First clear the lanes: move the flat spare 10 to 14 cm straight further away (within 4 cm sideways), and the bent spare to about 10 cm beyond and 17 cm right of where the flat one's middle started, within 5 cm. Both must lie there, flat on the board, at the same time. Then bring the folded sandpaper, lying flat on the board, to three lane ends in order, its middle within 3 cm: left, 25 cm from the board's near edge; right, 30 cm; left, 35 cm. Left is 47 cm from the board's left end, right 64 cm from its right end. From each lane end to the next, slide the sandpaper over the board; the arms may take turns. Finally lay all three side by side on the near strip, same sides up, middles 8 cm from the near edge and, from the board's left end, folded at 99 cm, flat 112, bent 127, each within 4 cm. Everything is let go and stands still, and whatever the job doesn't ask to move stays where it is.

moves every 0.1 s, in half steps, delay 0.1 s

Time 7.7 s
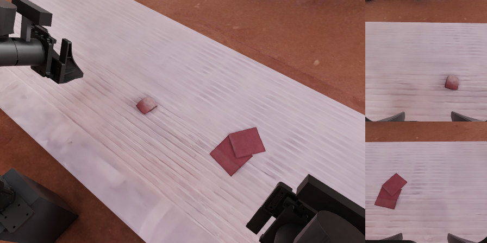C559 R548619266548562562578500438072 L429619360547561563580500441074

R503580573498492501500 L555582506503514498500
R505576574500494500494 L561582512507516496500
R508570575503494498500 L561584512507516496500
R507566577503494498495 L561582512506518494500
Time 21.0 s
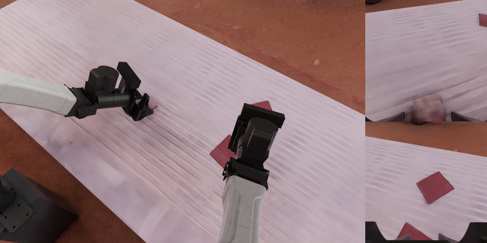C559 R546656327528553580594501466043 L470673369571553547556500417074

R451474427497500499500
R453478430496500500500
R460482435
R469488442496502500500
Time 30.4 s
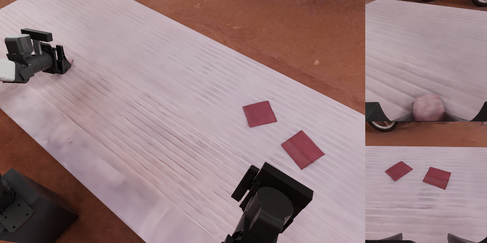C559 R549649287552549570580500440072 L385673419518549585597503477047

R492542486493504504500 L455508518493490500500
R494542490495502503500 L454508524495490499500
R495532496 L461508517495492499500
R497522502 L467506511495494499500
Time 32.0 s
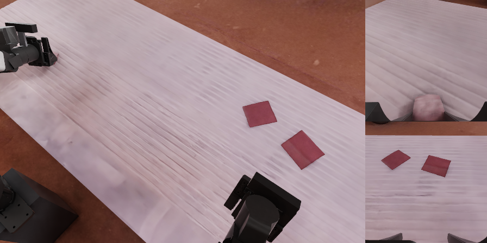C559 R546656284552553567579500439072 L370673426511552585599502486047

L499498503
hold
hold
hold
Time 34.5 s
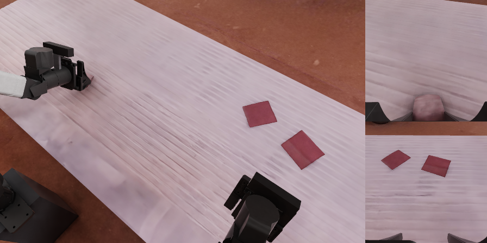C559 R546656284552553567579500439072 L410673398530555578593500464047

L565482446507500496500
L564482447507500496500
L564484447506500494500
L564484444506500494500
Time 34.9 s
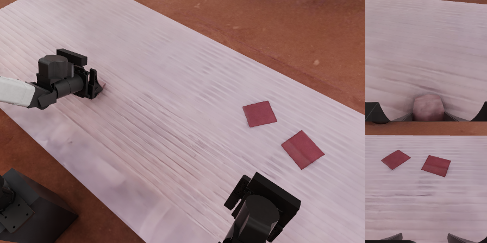C559 R546656284552553567579500439072 L423673389534555576591500459047

L564486444506498494500
L564486444504498495500
L563488445503500493500
L560488445503498493500
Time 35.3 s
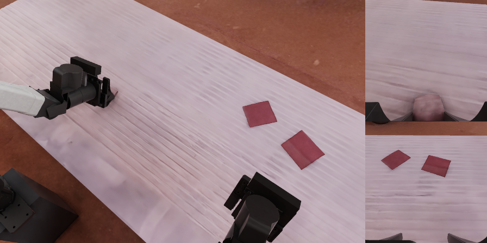C559 R546656284552553567579500439072 L436673380538554575589501454047

L557490447502498496500
L558492446502498496500
L559494447502498496500
L560494449502498496500
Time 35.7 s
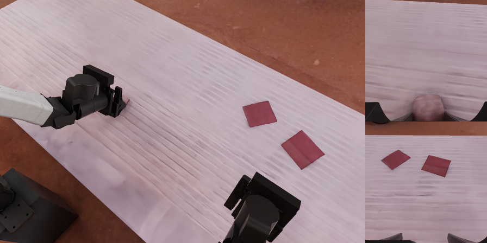C559 R546656284552553567579500439072 L446673372542553574587501450047

L564494451502498496500
L565496453501498497500
L562496453501498497500
L562498453501498497500
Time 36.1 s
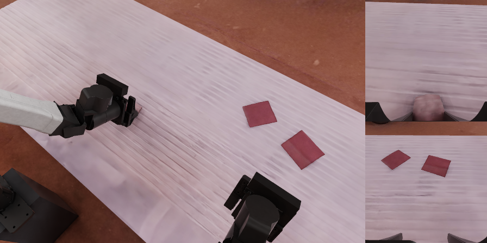C559 R546656284552553567579500439072 L459672362546552572584501446047

L561498451499498498500
L561498451499498498500
L561498451499498498500
L560498449501498497500
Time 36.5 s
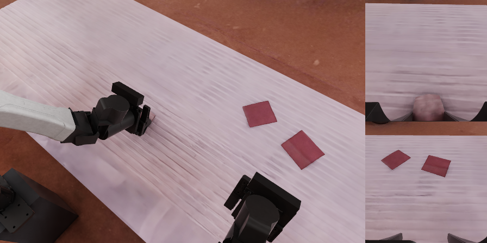C559 R546656284552553567579500439072 L471672354549552570582500443047

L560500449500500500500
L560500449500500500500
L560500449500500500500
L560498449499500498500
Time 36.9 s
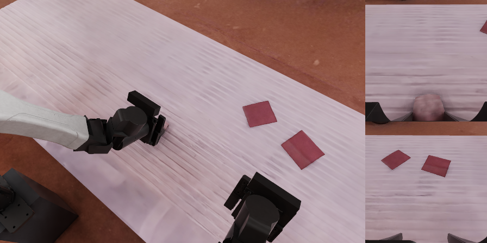C559 R546656284552553567579500439072 L481672347551552568580501440047

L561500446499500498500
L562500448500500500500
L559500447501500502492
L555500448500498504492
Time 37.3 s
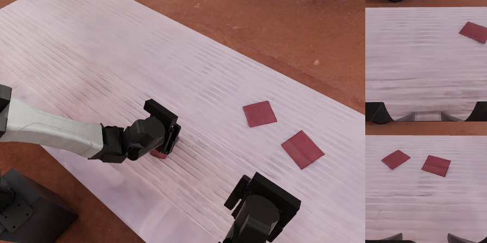C559 R546656284552553567579500439072 L495671338555551566577500436039

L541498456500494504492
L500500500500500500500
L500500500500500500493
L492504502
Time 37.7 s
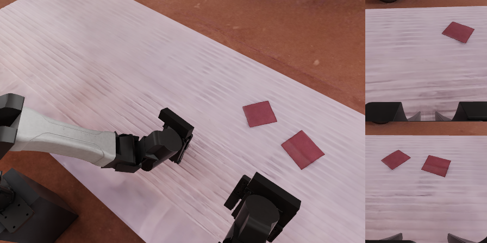C559 R546656284552553567579500439072 L503671331556552564575501434025

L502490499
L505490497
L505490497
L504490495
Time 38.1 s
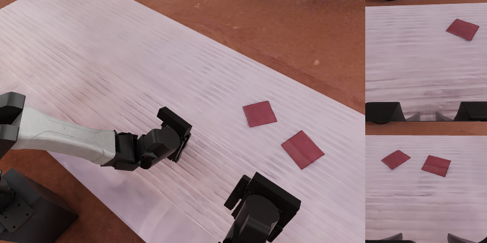C559 R546656284552553567579500439072 L502672333555553565576501435024

L504492495
L502492496
L502478499
L502466499502498499500
L502440499502498499515
L501414497502498496515
L492394502502498496520
L484382505503498493511
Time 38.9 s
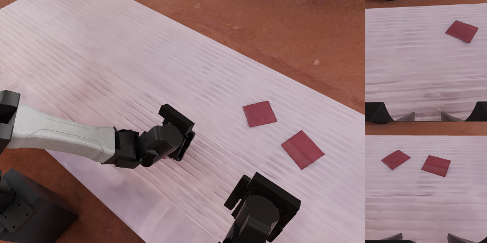C559 R546656284552553567579500439072 L502670333554554565576502435042

R497500502 L463404520502496496513
R490500504 L441434534
R471500513500496500500 L423470542501498502505
R451500520500494500500 L409500551499498505500
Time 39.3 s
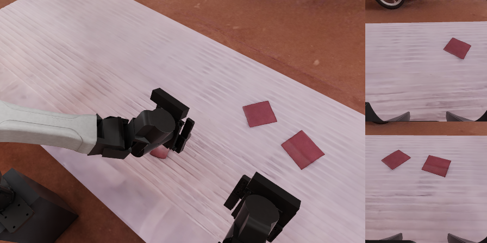C559 R546656284552553567579500439072 L499653334556550566576499435058

R433500529500494500500 L411510550
R426500529500494500500 L424500544
R425500527500496500500 L432488542501502495506
R429500525500498500500 L436478541504502491506
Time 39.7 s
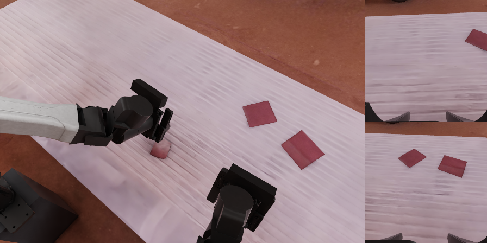C559 R534655290547552572584500445072 L484657343551555566578503437059

R431500526497500499500 L437478543504502491505
R431502526497500499500 L436482544504504491500
R431502526497500499500 L433486543503504493500
R430506524497500499500 L433488543503504493500
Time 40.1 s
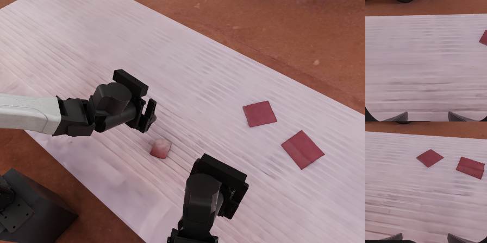C559 R521655296543551575587500451072 L472656351551554567579502439065

R432506523496500500500 L433490541503504493505
R432506523496500500500 L433490541503506493505
R432504523497500499500 L433490541503506493505
R430504524497498499500 L435490540503506493500
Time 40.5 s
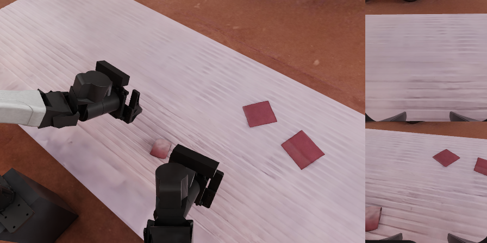C559 R508655302539551577589500455072 L460657359550554567580501440069

R429506522496498498500 L440490536505506492500
R430506524496498498500 L443490533504506495500
R430504524496498498500 L460492520504506495500
R432504523496498498500 L476490510504506495500
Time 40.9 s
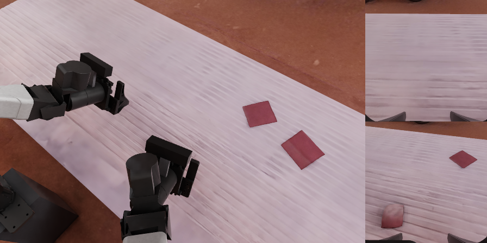C559 R495655307535551579592500460072 L450657367550554568581501441071

R438506521496498498500 L492490498504508495500
R447508516 L497490495504506495500
R458510512496500498500 L497490495504504495500
R476510503 L493490497
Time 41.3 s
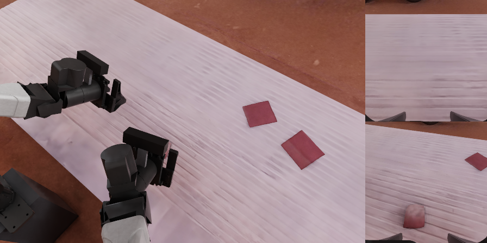C559 R484655313531550581593500464072 L448657367551554567579500439071

R487518498 L493490497
R492524498496504498500 L493492497
R490528499 L495492499
R487524501 L497494499
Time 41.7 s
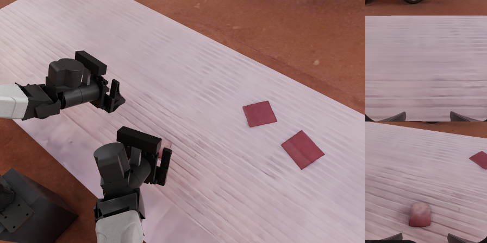C559 R481656313531551580594499465072 L448656367552553567579500438071

R488516503
R490510506
R493510507
R496512505
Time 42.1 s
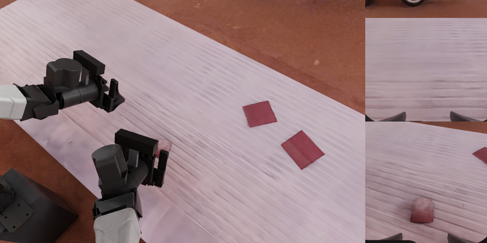C559 R479661313531553579594497465072 L448655367553551568579500438071

R498508504
R498504501
hold
R499504498
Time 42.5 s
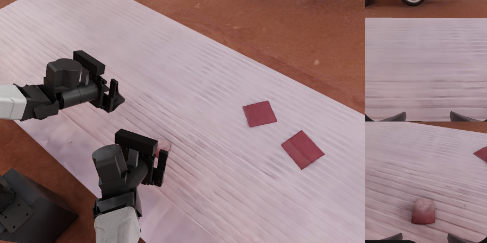C559 R479661314531552579594498465072 L448655367553551568579500438071

R498504497
R500506496
R500506496
R502506496
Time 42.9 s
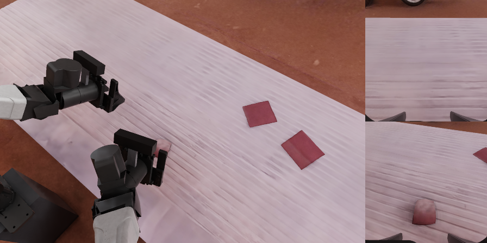C559 R478661314531551580593498464072 L448655367553551568579500438071

R502506496
R502506496
R502506496
R502506496
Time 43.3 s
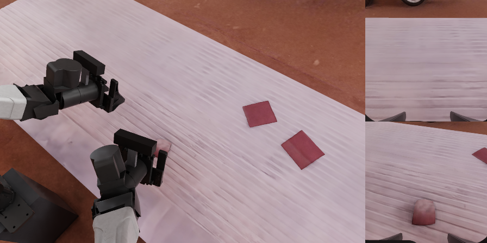C559 R478661314532551580593498463072 L448655367553551568579500438071

R501506497
R501504497
hold
hold
hold
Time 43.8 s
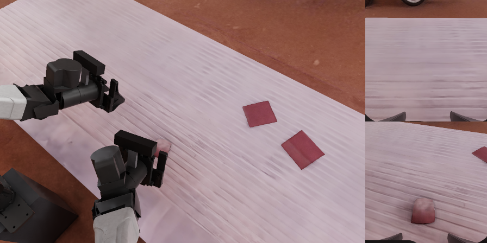C559 R479662314533552579593498463072 L448655367553551568579500438071

hold
R503502512
R506508522
R513514544498504501500
R515512563
R513496560504504502500
R515496552504504502500
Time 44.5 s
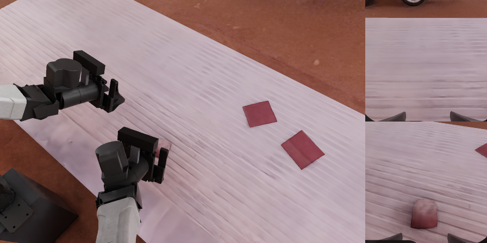C559 R479667317534553578593496462072 L448655367553551568579500438071

R511500545
R509504546504502502500
R510502536
R509502530
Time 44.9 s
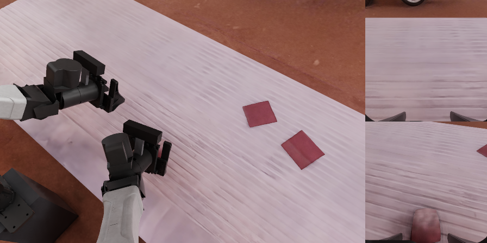C559 R481669324536553577592497460072 L448655367553551568579500438071

R505498527
R503498528504500502500
R502498527
R504496526
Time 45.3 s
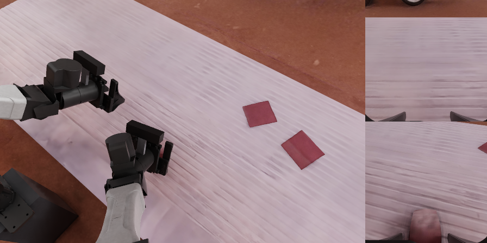C559 R482673325536554576591496459072 L448656367553551568579500438071

R504498521
R504500521507500503500
R504498518
R505498516
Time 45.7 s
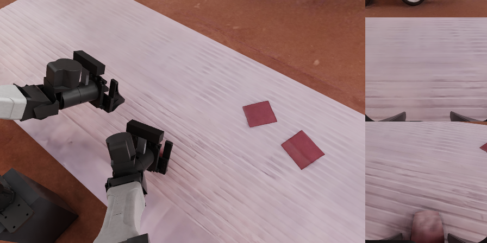C559 R481674326536553577591497459072 L448656367553551567579500438071

R506498513
R506496510
R506496510
R505496509
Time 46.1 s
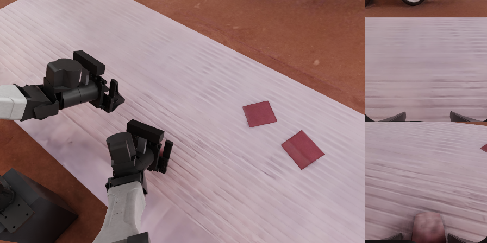C559 R481674327536552577591498459072 L448656367553551567579500438071

R502496508
R500496504
R498496501
R498496501
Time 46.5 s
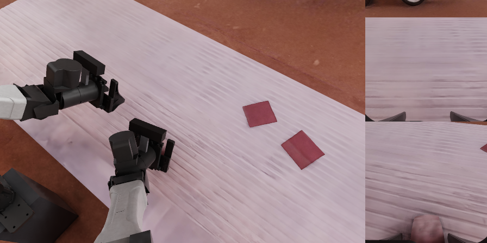C559 R482674328536552577591499458072 L448656367553551567579500438071

R498496501
R498496501
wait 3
R499500498499500498495
R499500498499500498495
R499500498499500498492
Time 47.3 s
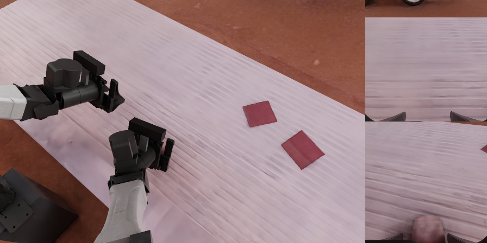C559 R482673328536552578591499459067 L448656367553551567579500438071

R499500498499500498492
R499500498500500500492
R502500499500500500492
R502500499500502500492
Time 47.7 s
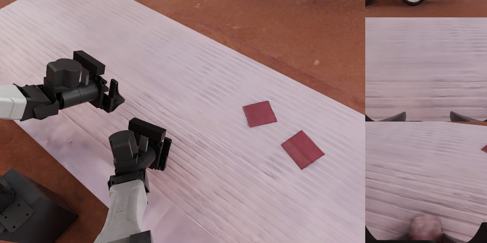C559 R482674328536552577591498459054 L448656367553551567579500438071

R500500500500500500492
R500500500500500500492
R502500499500502500495
R500498500500500500495
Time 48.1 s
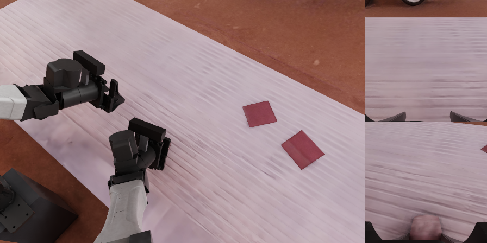C559 R482674328536552577591498459048 L448656367553551567579500438071

R512496493499506498495
R525492487498510497506
R544492473498514497500
R565494460498516497500
